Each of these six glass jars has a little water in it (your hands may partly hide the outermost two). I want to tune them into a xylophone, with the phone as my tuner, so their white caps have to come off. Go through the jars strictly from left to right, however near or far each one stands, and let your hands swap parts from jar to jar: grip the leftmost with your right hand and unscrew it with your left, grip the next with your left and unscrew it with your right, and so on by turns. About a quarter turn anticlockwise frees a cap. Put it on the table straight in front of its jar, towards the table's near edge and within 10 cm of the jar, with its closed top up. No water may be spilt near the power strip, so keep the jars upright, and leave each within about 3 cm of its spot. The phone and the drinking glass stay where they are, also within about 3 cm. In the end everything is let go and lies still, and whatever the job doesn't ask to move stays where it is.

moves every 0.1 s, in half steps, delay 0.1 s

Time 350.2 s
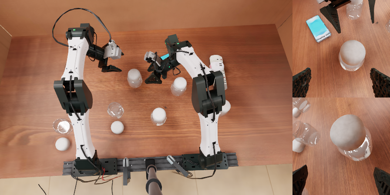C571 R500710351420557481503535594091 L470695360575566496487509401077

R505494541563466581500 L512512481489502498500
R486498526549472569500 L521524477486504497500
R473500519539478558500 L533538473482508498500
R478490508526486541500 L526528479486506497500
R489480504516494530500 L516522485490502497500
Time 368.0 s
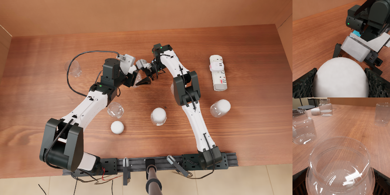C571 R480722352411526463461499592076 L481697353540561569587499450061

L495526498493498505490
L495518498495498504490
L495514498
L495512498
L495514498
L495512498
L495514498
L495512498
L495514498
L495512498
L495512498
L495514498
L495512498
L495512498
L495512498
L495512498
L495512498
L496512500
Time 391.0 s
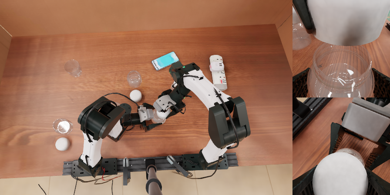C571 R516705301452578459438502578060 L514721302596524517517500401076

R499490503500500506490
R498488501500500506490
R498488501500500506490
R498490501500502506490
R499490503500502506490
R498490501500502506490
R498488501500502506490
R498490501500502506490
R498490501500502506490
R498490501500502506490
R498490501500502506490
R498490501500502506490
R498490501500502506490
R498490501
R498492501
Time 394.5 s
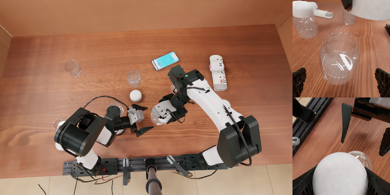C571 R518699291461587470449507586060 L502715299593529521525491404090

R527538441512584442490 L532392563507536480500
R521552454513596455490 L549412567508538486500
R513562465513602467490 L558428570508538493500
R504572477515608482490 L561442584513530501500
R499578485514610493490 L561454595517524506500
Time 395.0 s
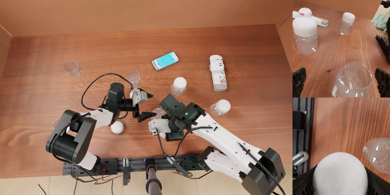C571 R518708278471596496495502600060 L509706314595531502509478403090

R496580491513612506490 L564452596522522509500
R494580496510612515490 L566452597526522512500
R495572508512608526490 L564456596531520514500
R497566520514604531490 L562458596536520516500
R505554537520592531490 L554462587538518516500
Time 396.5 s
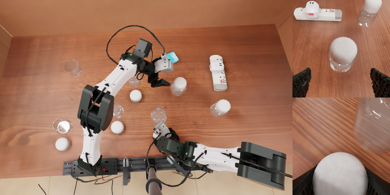C571 R512731281457576548576503565060 L525700343579560492494495400077

R507504506505506496490 L515468507509504490500
R507504508505506496490 L517468506509504490500
R510504509505508496490 L517468506509504490500
R510504509505506496490 L515468507509504490500
R507504508505506496490 L515468507509504490500
R507504508505506496490 L517468506509504490500
R507504508505506496490 L515468507509504490500
R507504508505506496490 L515468507509504490500
R509504507505506496490 L517468506509504490500
R507504508505506496490 L517468506509504490500
R509504507505506496490 L515468507509504490500
R509504507505506496490 L515468507509504490500
R509504507505506496490 L517468506509504490500
R510504509505506496490 L517468506509504490500
R510504509505506496490 L515468507509504490500
R509504507505506496490 L515468507507504491500
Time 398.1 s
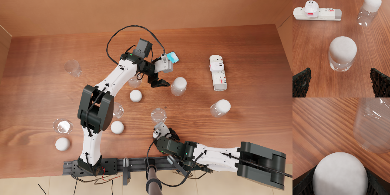C571 R512731281457576548576502564060 L525700342579561492493496400077

R509504507505506496490 L517468506509504490500
R509504507503506497490 L517468506509504490500
R509504507503506497490 L515468507509504490500
R509504507503506497490 L515468507509504490500
R509504507503506497490 L515468507509504490500
R509504507503506497490 L515468507509504490500
R501498504502502499526 L520460507510506488500
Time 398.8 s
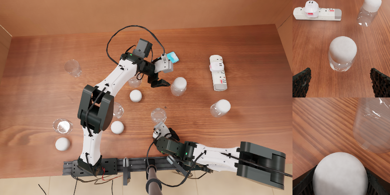C571 R512731281457576549577502564060 L526700343579560492493496400077

R494492502500500500526 L521454505510506488500
R497490503502500499516 L518458504508506488500
R497488503 L514466503507504491500
R493468505503502503500 L515460505508504488500
R489446506504504505500 L515452507510506488500
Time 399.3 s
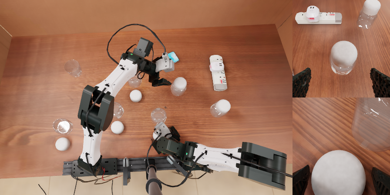C571 R514732281460578548577500564085 L527698343580559493492499400077

R492408514494514513500 L508452510510504488500
R495378521486524520500 L498456511509500490500
R507366536473538529500 L494464507504500492500
R521370544463548533500 L491464504502500493500
R527396554468530523500 L490472497500500496500
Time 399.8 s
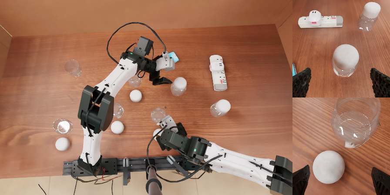C571 R522714285469584545588509546085 L528696344581558493491500400077

R524418559474506512500 L488478496500500496500
R525438572488476502500 L489476498
R524448581499454498500 L486474497
R526452586510438503500 L487474499
R527450590518430508500 L487474500
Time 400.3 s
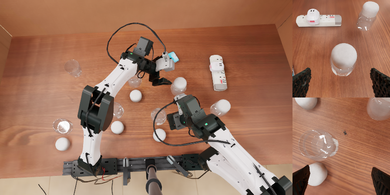C571 R533704302470589535591515539085 L527696343581558492491499400077

R532444597530424518507 L490478502503498497500
R536444602541418525507 L492480501
R537446606558416536500 L496486501
R536448606572416544500 L499490503501498497500
R524458598580424547500 L509498501501500497500
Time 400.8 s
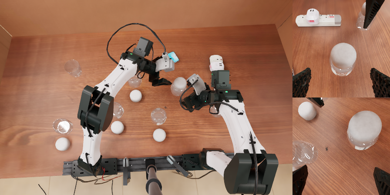C571 R548701323446577534570518570091 L527697343581558492491499400077

R515466591585434549500 L515506501499502498500
R494482569569448542500 L524518502499504498500
R482492554554460535500 L532530499499506498500
R478482534536474523500 L527526503
R487474522525486516500 L517516504
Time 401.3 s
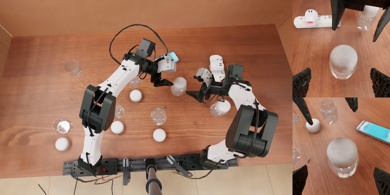C571 R549705335421550536544506590091 L530700342581558490489500401077

R494468517519492510500 L509502507
R497472514514494508500 L508496510
R499476513511496507500 L507498508
R499478513511496507500 L507498508
R498480511508496505500 L507498508
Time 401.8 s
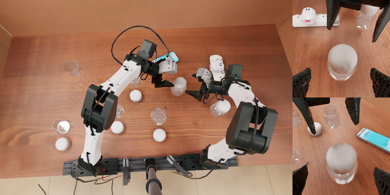C571 R549703336419547536542502591091 L531700342581558490488499401077

R500480511508498505500 L507498508
R500480513508498505500 L507498508
R500482511507498506500 L507498508
R500482511508498505500 L507498508
R500480513508498505500 L507500506
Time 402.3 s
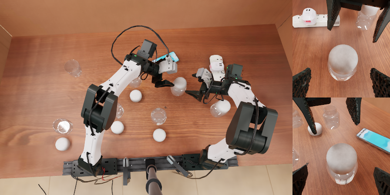C571 R548703336419547536542502591091 L531700343581558491488500401077

R500482511507498506500 L503502503
R500482511507498506500
R500482511507498506500
R500482511507498506500 L502496499
R500482511507498506500
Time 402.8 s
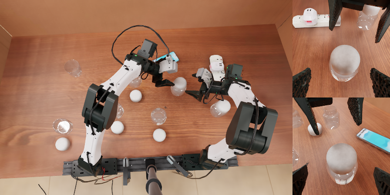C571 R548703336419546536542501591091 L531700343581558491489500401077

R500484511506498504500
R501490508
R501496504
hold
hold
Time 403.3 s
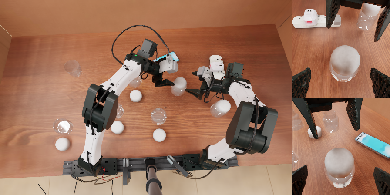C571 R548701337418544537541500591091 L531700343581557491489500401077

hold
hold
R484522497498496505500 L511508496498506501500
R466544496495492510500 L521516492498510501500
R451566495495486515500 L531530486498516501500
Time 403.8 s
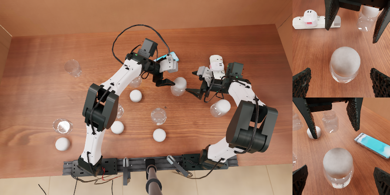C571 R548702339417542538540497592091 L533701343581557489487499401077

R440582488492482518500 L536540482500520500500
R445578495496480518500 L536544482502522499500
R455566500500480517500 L536542482504522499500
R465552498504482516500 L529534487504520499500
R473540502509484514500 L524528489506518498500
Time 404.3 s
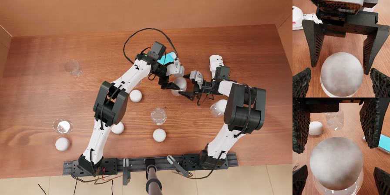C571 R541718340410534528530502595091 L541710340579557477475496403077

R478522500508488510500 L516518492506514498500
R481514494503490507500 L509510495506510498500
R488504496504494505500 L503506497506506498500
R494500502507498502500 L498504501
R495500498 L497504499
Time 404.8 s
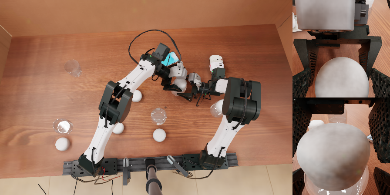C571 R540721342408529526527500596091 L543712339578557475470498405077

R493502494 L497504499
R493504492 L497504499
R492504490 L497504499
R492504490 L497504499
R492504490 L497504499
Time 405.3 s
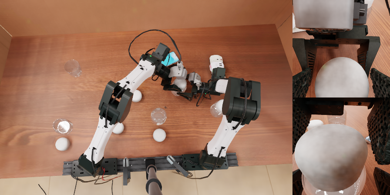C571 R540721342408528526527498596091 L543712339578557475470499405077

R490504491 L497504499
R490504491 L497504499
R492504490 L497504499
R492504490 L497504499
R492504490 L497504499
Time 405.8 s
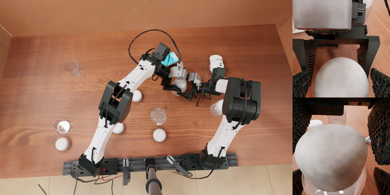C571 R540721342408528526527498596091 L543712339578557474469500405077

R492504490 L497504499
R492504490 L497504499
R490504491 L497504499
R490504491 L497504499
R492504490
R492504490
R492504490
R492504490
R492504490
R490504491
R490504491
R492504490
R492504490
R492504490
R489506487494496500500
R485508482494496500500
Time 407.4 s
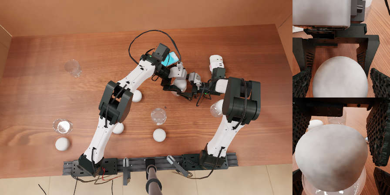C571 R540721342408528526526499596091 L543712339578557474469500405077

R486508486496496500500
R486508486496496500500
R486508486
R487508488
R491506493497498499500
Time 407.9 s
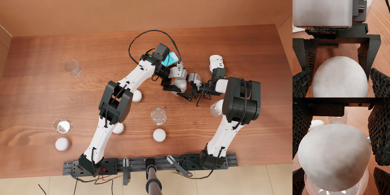C571 R539721341408528525526499597091 L543712339578557474469500405077

R496502500500500500500
R495502498500500500472 L501500502501498502470
R494504496498498501472 L502500499501498502470
R494502496498498501487 L499500498499498503486
R494502496498498501488 L498502494497500503488
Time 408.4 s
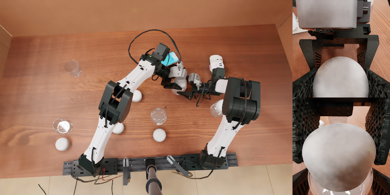C571 R539721341407528525526499597076 L543712340578557476469502405061

R492502496500498500488 L498500494497500503488
R492502496500498500488 L498500494497500503488
R492502496 L499490496498490501490
R494502496 L499480498500480500490
R494502496 L499482496497456503490
R494504496 L497484499493438505490
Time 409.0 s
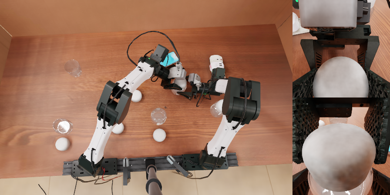C571 R539721341407528525525495597076 L543712340582554482476505403061

R494504496492500501490 L498486501488424509490
R494504496489502500490 L499488503485416510490
R495506498489502500490 L497488503482414509490
R494506496487502500490 L497488503482412504490
R495504498489502500490 L497496503482426504490
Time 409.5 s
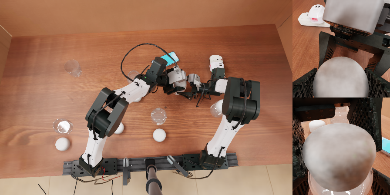C571 R539721341407527525524496597076 L543712341582554520521505402060

R495504498491502499490 L499504503485440506490
R495504498493502498490 L499504498489460504532
R495504498 L499502496493474503532
R494502496 L497494499496484501519
R494502496 L505494485
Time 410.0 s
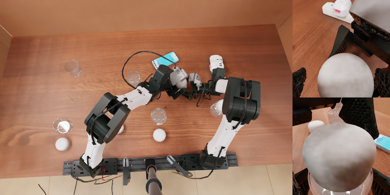C571 R539721341407527525526499597076 L542713343573557537545500411090

R494502496 L507492485
R494502496 L507492485
R494502496 L496476482501504502500
R496502495 L483460478503510501500
R496502495 L482438479506524500500
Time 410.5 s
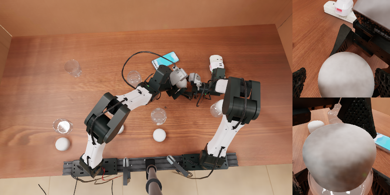C571 R539721341407527525526499596076 L540713342572559537546498411090

R496502495 L484420487509538496500
R496502495 L492438496511554494500
R496502495 L497444514514564491500
R496502495 L508452521517574487500
R496502495 L513476512515582488500
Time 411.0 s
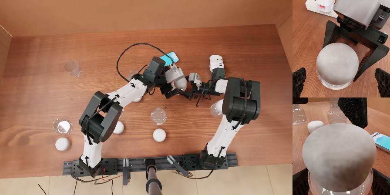C571 R539721342407527526527500596076 L537709340578562509517493402091

R496502495 L522490507517578487500
R496502495 L529486508523574481500
R496502495 L537486503525560480486
R496502495 L540488498525548480486
R496502495 L531498497518528485493
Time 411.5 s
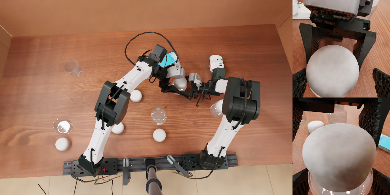C571 R539721342407527526527500596076 L540713339577559476476491403077

R496502495 L523506493511516489500
R496502495 L518496497511508494500
R499502496 L515484501511506496500
L511484500509504496500
L509484501507504497500
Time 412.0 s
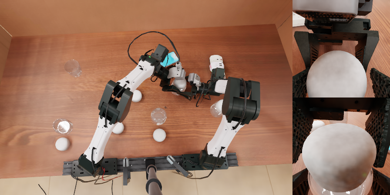C571 R539721341407528525526500597076 L542714339578558474471496404077

L509484501507502497500
L509484501506502498500
L508484499506502498500
L508484499
L508484499
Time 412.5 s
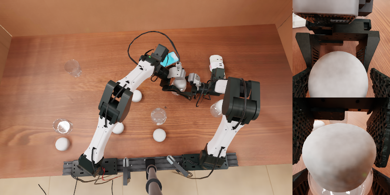C571 R539721341407528525526500597076 L542714339578557474470497404077

L508484499
L508484499
L508484499
L508486499
L506486500
L505486502
L503486503
L503486503
L505486502
L505486502
L505486502
L503486503
L503486503
L505486502
L503486503
L505486502
L505486502
L503486503
L506480504506502498500
L508474504507502497500
L508472505507502497500
L508474505507502497500
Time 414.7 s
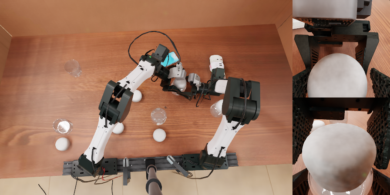C571 R539721341407528525526499597076 L542714339578557474470498405077

L508474505507502497500
L506478504507502497500
L503488501504500499500
L500496500502500499500
L500496500502500499470
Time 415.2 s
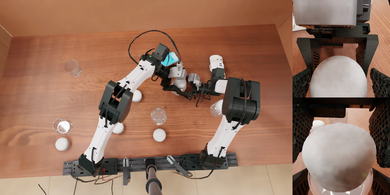C571 R539721341407528525526499597076 L543713339578557474469499405077

L500496500500500500470
L499496498500500500486
L501496497500500500487
L501496497500500500487
L501496497
L501488497500490500490
L501478497502480499490
L499480498498458501490
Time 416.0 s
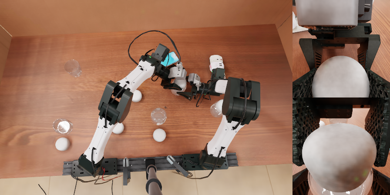C571 R539721341407528525526499597076 L543713340580556478472502404061

L500482500495440504490
L500482500491428505490
R497502499494500502490 L498484501487422505490
R497502499494500502490 L498484501486418503490
L498484501485418501490
